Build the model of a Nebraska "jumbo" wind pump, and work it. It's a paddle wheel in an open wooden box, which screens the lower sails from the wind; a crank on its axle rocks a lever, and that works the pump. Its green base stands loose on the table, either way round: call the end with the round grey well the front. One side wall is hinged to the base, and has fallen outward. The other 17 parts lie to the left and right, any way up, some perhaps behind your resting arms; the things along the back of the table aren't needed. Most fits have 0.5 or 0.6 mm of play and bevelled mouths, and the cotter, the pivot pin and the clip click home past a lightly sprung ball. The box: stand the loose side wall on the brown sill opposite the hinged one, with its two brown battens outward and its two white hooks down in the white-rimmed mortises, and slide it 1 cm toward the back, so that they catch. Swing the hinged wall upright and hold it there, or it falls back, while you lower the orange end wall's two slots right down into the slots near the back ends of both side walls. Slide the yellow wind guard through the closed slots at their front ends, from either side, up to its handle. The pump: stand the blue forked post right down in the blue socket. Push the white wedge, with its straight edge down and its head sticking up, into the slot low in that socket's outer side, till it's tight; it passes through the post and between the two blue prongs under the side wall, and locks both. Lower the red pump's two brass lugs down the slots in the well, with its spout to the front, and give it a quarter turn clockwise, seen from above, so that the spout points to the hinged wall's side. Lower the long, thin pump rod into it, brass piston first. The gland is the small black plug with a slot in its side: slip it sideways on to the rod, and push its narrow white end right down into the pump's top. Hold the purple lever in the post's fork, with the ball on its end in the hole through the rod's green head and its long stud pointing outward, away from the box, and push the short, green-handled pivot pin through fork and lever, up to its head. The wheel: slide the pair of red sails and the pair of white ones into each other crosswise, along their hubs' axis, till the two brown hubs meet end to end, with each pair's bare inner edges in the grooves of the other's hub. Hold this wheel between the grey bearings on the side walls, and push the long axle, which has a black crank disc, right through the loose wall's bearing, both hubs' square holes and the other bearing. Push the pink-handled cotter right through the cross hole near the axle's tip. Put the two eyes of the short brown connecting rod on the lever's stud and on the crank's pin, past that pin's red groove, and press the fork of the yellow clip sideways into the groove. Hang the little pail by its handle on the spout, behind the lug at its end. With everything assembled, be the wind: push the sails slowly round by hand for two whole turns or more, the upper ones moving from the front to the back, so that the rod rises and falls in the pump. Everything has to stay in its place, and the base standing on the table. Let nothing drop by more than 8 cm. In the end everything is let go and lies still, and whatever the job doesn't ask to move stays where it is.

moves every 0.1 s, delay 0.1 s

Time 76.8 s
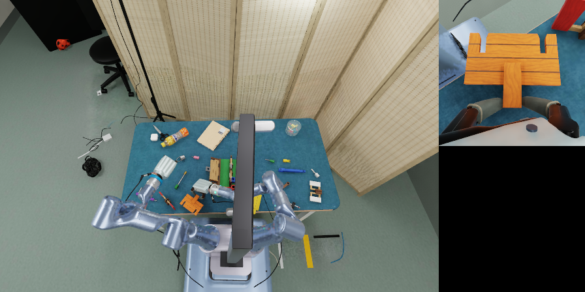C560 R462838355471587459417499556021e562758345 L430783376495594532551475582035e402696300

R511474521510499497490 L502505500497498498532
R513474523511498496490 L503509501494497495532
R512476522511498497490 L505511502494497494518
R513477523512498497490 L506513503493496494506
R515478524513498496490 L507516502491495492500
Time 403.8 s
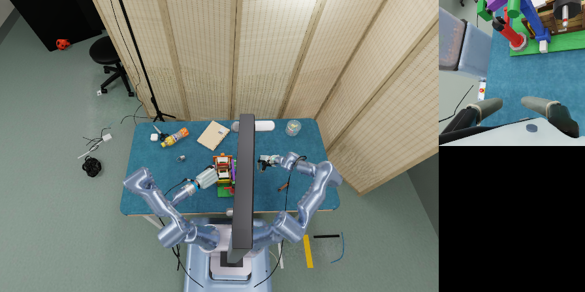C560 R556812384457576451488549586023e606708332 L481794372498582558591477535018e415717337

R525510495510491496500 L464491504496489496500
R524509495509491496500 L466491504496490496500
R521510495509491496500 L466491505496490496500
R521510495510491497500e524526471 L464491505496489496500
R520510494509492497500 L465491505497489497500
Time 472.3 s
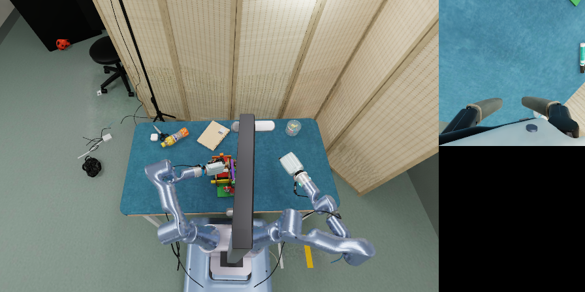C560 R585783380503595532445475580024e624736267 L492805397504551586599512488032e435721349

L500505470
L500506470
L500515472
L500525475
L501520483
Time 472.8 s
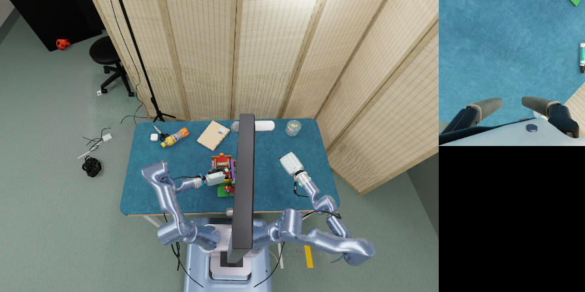C560 R585783380503595532445475580024e624736267 L492810382504551586599512488032e432723348

L501517497
L500519507
L500514510
L501504511
L501491516
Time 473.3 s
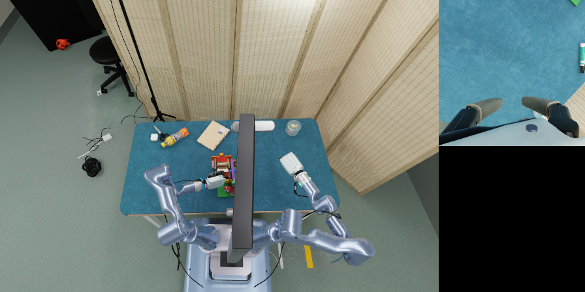C560 R585783380503595532445475580024e624736267 L492817384503553585599511489032e432730348

L502483519
L501483521
L501487519e500490499
L500492518e500495500
L500493520
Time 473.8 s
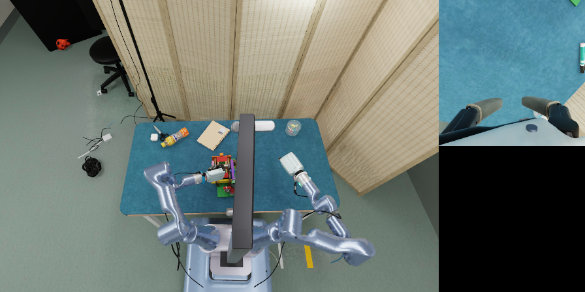C560 R585783380503595532445475580024e624736267 L492811393504553585599511489032e434726348

L500496520
L501498520
L501503519
L501505517
L501508516
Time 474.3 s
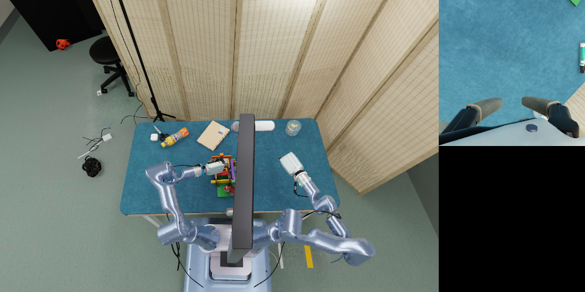C560 R585783380503595532445475580024e624736267 L491811403503552585599511489032e435726349

L501510515
L501499507
L501487500
L501476482
L501473466
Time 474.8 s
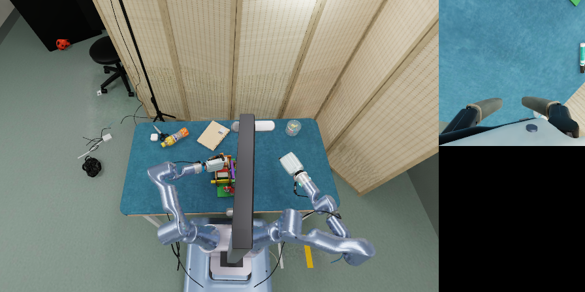C560 R585783380503595532445475580024e624736267 L491810405503552585599512489032e436727349

L501486462
L501497469
L500505471
L500505474
L500504481
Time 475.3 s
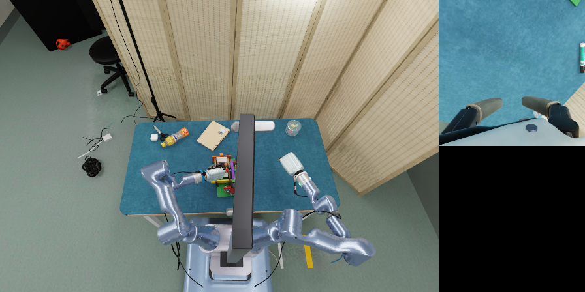C560 R585783380503595532445475580024e624736267 L492806388504551586599512488032e432720347

L500507487
L500509491
L501510491
L501508493
L501507494
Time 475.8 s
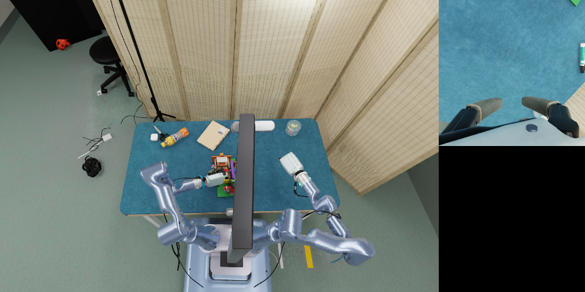C560 R585783380503595532445475580024e624736267 L492809383504552586599512489032e431723347

L501506495
L500506495
L500506495
L500504497
L501502498
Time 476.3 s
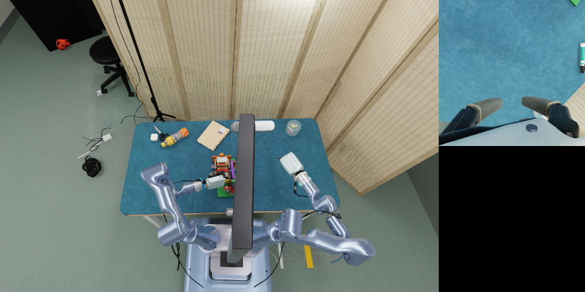C560 R585783380503595532445475580024e624736267 L493812381504552585599512488032e430726347

hold
hold
hold
L500509503
L500518507
L500514510
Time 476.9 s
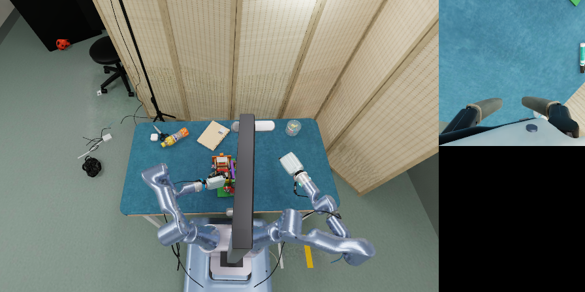C560 R585783380503595532445475580024e624736267 L492816382503552585599512489032e431728347

L501504511
L501491516
L501483520
L500483522
L500487520
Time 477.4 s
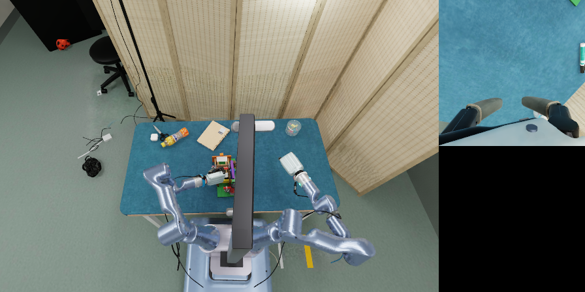C560 R585783380503595532445475580024e624736267 L492813388503553585599511489032e432728348

L500492518
L500493520
L500496520
L500498520
L501503519
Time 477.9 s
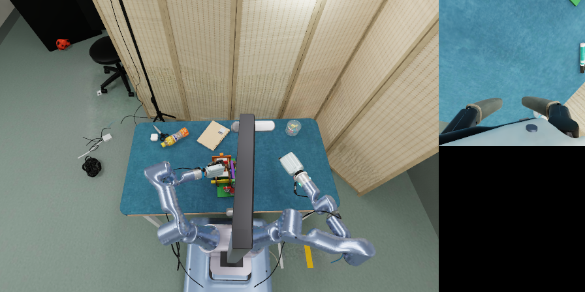C560 R585783380503595532445475580024e624736267 L492810399503553585599511489032e434726349

L501505518
L501508517
L501510516
L501499508
L500487500
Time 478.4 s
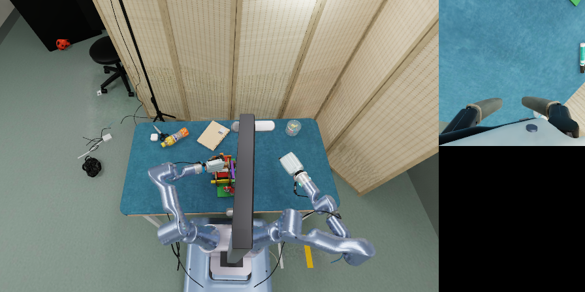C560 R585783380503595532445475580024e624736267 L492813406503553585599511489032e436727349

L500476482
L500472466
L501484465
L500496476
L500503482
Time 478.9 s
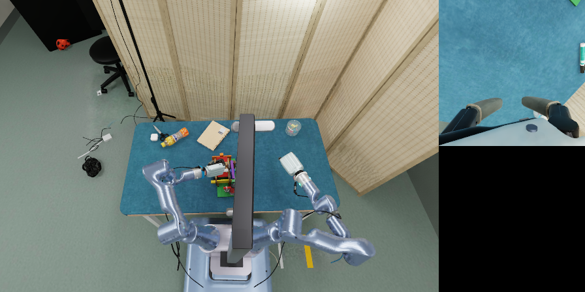C560 R585783380503595532445475580024e624736267 L493805394504552586599512488032e434719348

L499502490
L499501493
L499501493
L500502491
L500501492
